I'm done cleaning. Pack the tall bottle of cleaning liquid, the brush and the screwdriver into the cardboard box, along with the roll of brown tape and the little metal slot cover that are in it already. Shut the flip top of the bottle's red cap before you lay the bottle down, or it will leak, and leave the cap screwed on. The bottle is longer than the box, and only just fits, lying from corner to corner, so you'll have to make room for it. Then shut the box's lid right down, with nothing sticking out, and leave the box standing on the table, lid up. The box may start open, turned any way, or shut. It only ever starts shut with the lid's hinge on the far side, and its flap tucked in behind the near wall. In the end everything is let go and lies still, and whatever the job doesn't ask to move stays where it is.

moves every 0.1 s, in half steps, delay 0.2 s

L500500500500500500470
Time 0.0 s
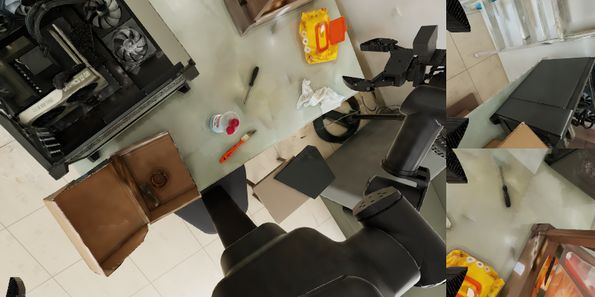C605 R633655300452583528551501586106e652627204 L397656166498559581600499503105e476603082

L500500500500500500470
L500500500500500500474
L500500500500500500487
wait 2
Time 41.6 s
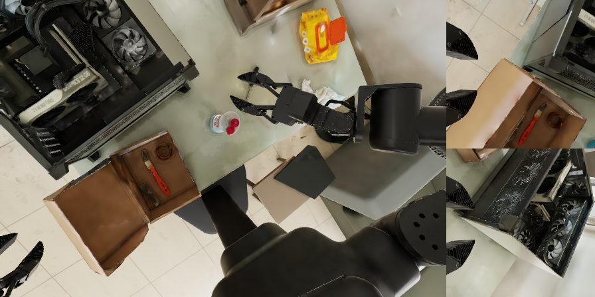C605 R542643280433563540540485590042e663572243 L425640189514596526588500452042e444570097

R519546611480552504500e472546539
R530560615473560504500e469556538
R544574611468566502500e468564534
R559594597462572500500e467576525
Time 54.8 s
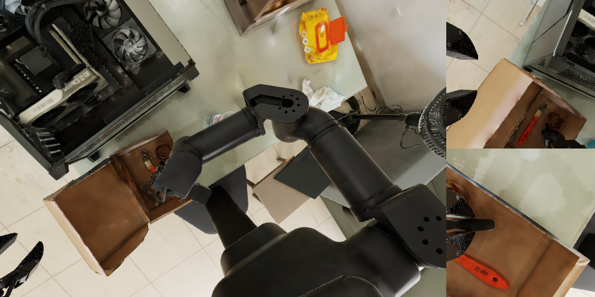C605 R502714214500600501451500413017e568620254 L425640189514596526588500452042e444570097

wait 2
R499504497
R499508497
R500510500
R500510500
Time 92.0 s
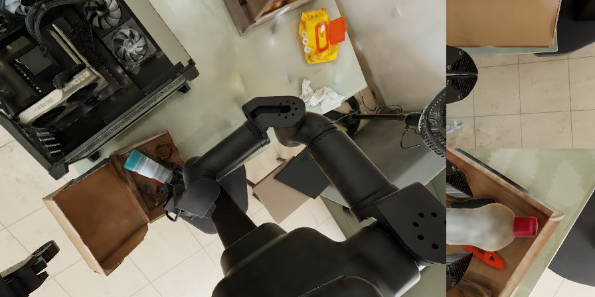C605 R499708206485599509450500413075e572625252 L427663174500600500410500456000e435575109

R497402503499500502460
R496400505501500503460
R494398504501500503460
R497398501499500502460
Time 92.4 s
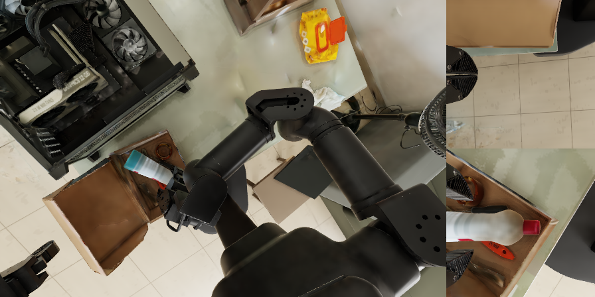C605 R500690206486599509450501413049e572621256 L427663174500600500410500456000e435575109

R495438503499502504463
R495478503499502502474e493476515
R499500502500500500490e492482510
hold
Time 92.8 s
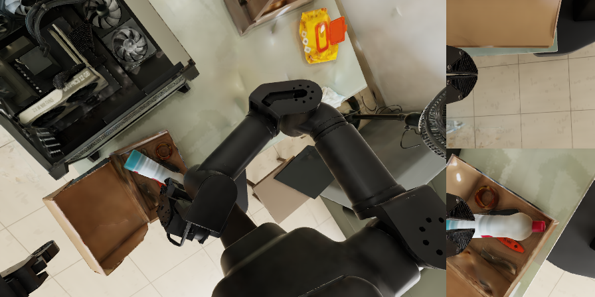C605 R499678206485599508449500414000e570617258 L427663174500600500410500456000e435575109

hold
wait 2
R508500509499502497500e509500505
R533504536494508492500e539500517
R565506572488514486500e580498532
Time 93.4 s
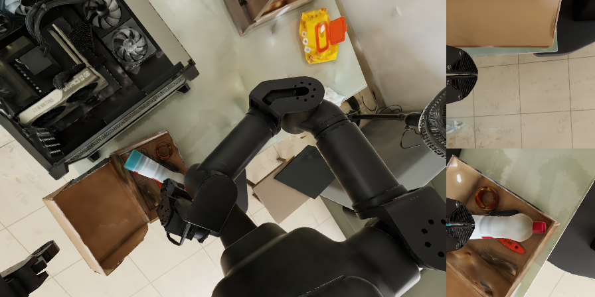C605 R501677208486599508449500414000e575615261 L427663174500600500410500456000e435575109

R591502597484518484500e613494541
R605494604482522486500e632486539
R613486600482522486500e636478527
R606480587485520489500e625472517
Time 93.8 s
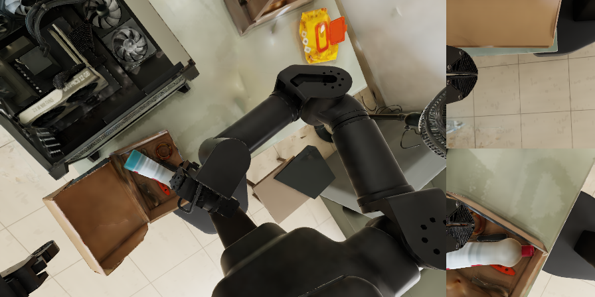C605 R517678223497600499441497420000e589613266 L427663174500600500410500456000e435575109

R587480568487518494500e603472508
R554484541492510498500e566482503
R524494518e527492500
R506498502
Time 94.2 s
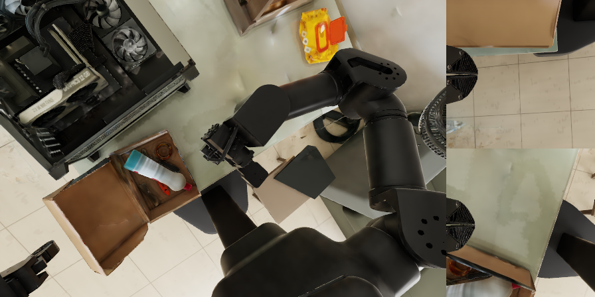C605 R534674237502599490432494427000e609609269 L427663174500600500410500456000e435575109

hold
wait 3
L501530503
L503560503
L508560501
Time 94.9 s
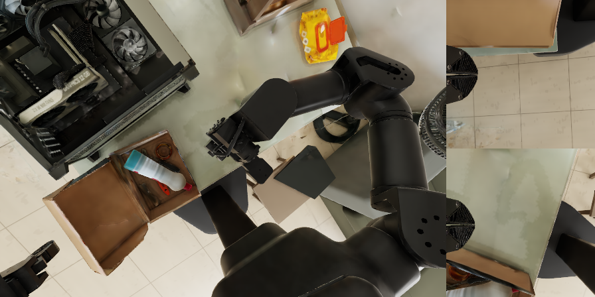C605 R535674237502599489432493427000e611609269 L426665175500600501411500455000e435576109

L510560501
L508568502500502500500
L509560499
L535492509
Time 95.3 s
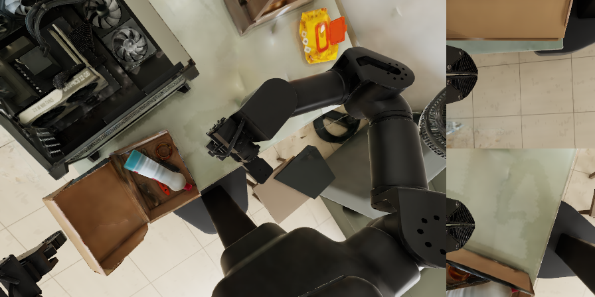C605 R535674237502599489432493427000e611609269 L427678176500600501410500456000e434577111

L555432524
L565410538
L567414541
L576424544
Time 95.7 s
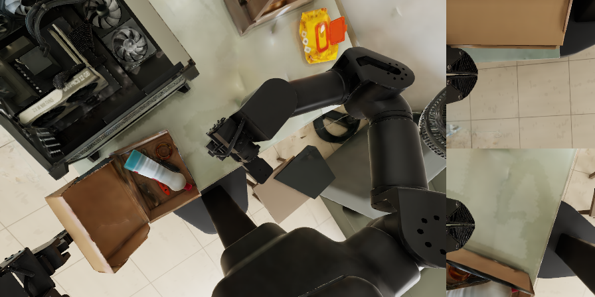C605 R535674237502599489432493427000e611609269 L436670179500600499410500456000e433577112

L583432548
L579452542
L570468537
L565474532
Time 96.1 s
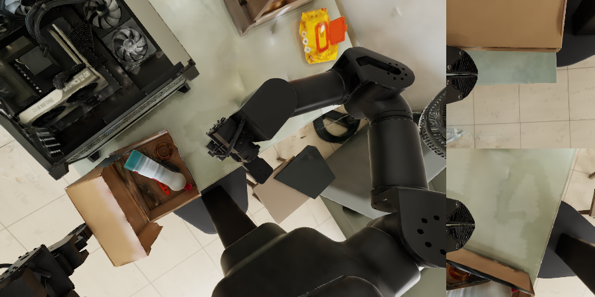C605 R535674237502599489432493427000e611609269 L451657187500600500411500455000e432576115

L544482521
L543492522
L555494531
L569494533
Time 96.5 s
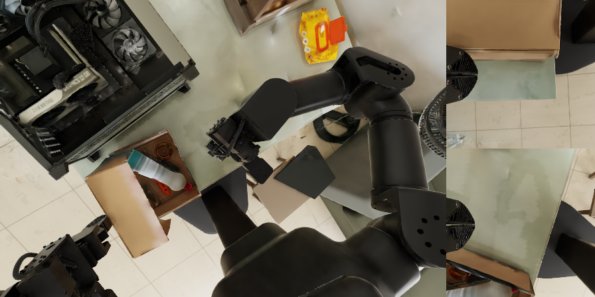C605 R535674237502599489432493427000e611609269 L462653194500600500411500455000e429577123

L546498519
L545510517
L553520524
L565526527
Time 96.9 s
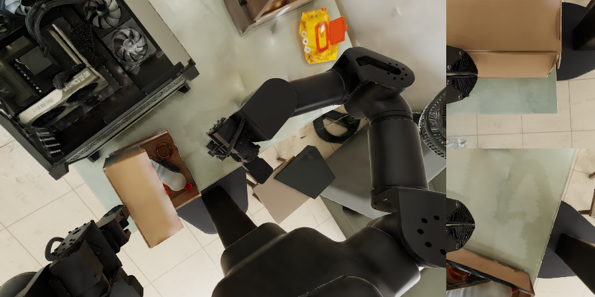C605 R535674237502599489432493427000e611609269 L471654199500600501411500455000e427579131

L543516516
L539524515
L543538522
L556548522
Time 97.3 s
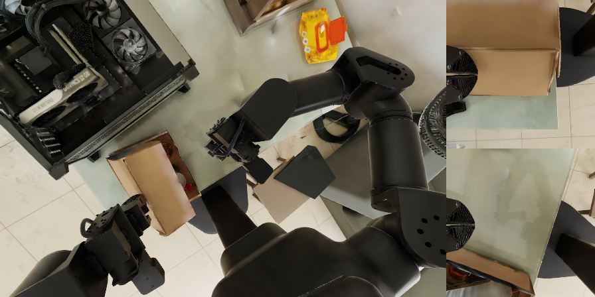C605 R535674237502599489432493427000e611609269 L480658204499600501410500456000e425582142

L536532512
L529538509
L528552518
L535560516
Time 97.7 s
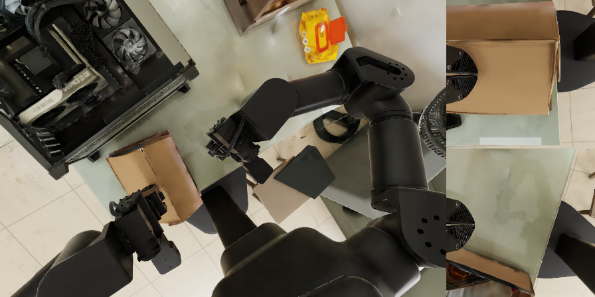C605 R535674237502599489432493427000e611609269 L488666208500600501410500456000e426587152

L525542508
L518536504
L513536506
L511534504
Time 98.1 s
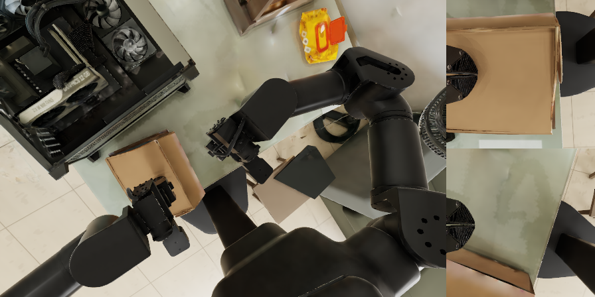C605 R535674237502599489432493427000e611609269 L493675210500600501410500456000e427592158

L510528503
L508522502
L506518502
L504516501
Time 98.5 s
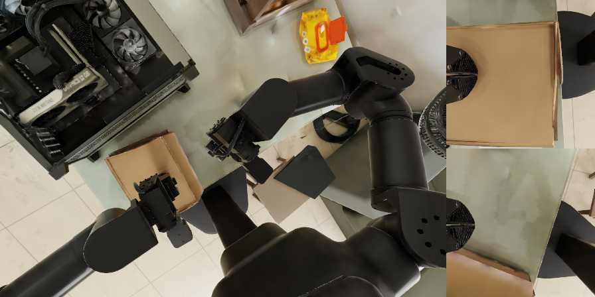C605 R535674237502599489432493427000e611609269 L495681211500600500410500456000e429595161

L504514501
L503512503
L505512504
L503512503
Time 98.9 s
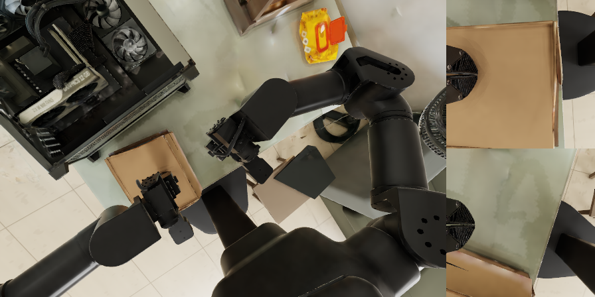C605 R535674237502599489432493427000e611609269 L496683211500600500410500456000e429596162

L502508501
hold
hold
hold
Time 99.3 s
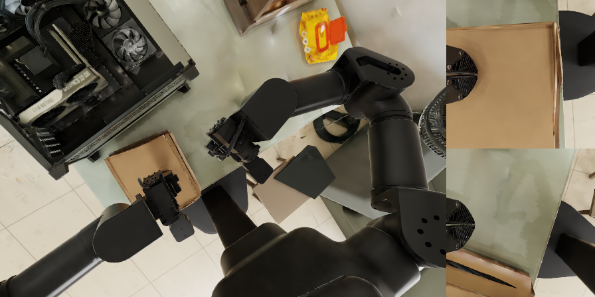C605 R535674237502599489432493427000e611609269 L496685212500600500410500456000e430597163

hold
L502504501
L502510501
L502512501
L502512501
L502510501
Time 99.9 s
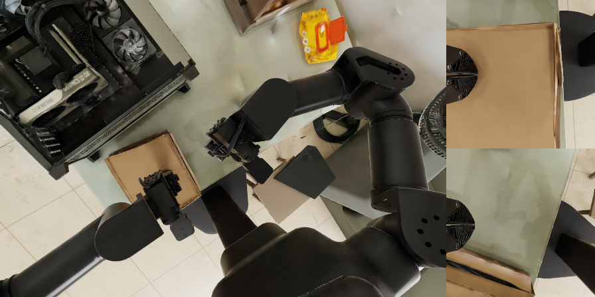C605 R535674237502599489432493427000e611609269 L497686212500600500410500456000e430598163

L502510501
L502510501
L502512501
L502512501
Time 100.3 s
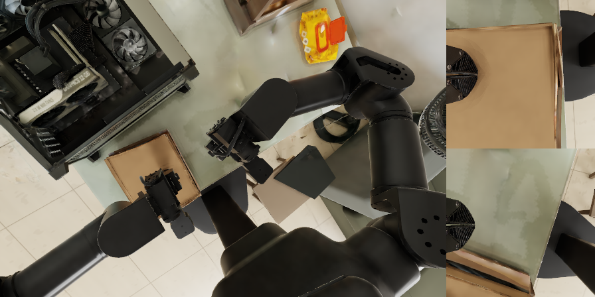C605 R535674237502599489432493427000e611609269 L497688212500600500410500456000e431599164

L502512501
L500512500
L501512498
L500500500
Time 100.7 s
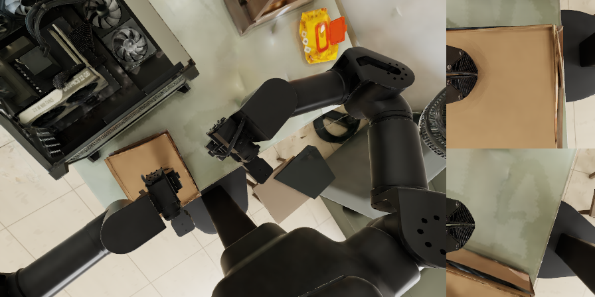C605 R535674237502599489432493427000e611609269 L498690212500600501410500456000e431600164

hold
hold
L498498499
L499496497
L499496497
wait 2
L500460500500500500514
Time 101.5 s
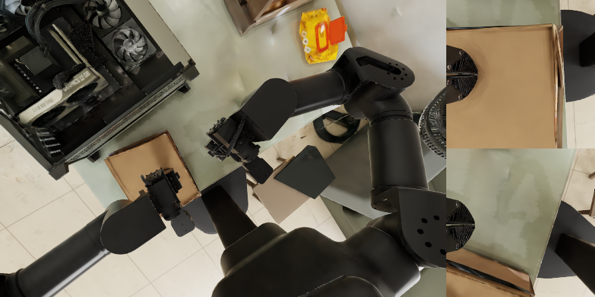C605 R535674237502599489432493427000e611609269 L497690212500600500410500456000e431599164

L500424500500500500508
L500406506502502501524
L500408506504502501518
L500408506504500499534
L501406504503500499525
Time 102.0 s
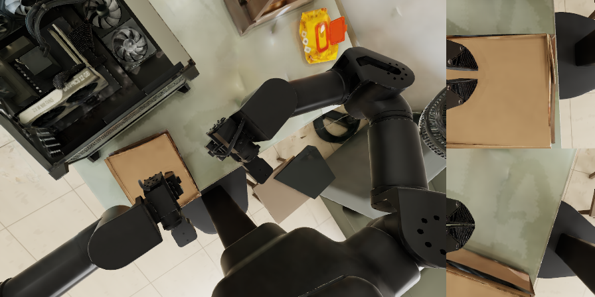C605 R535674237502599489432493427000e611609269 L497671211500600500410500457024e429593163

L498442506502500501517
L498480508504500501506
hold
hold
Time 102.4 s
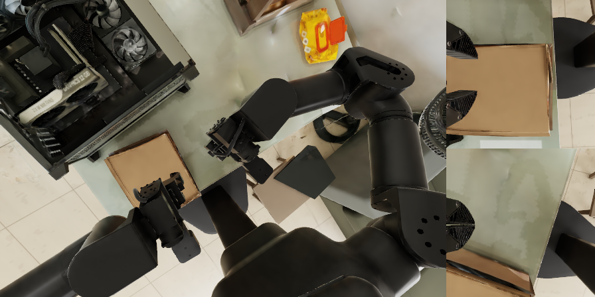C605 R535674237502599489432493427000e611609269 L497662212500600500410500456044e427589163

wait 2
R500500500500500500540
R500500500500500500540
R500500500500500500538
R500500500500500500519
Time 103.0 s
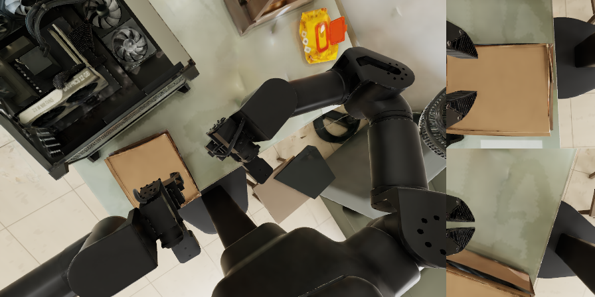C605 R535674237502599489432493427031e611609269 L497662212500600501410500456044e427589162

R500500500500500500508
hold
hold
hold
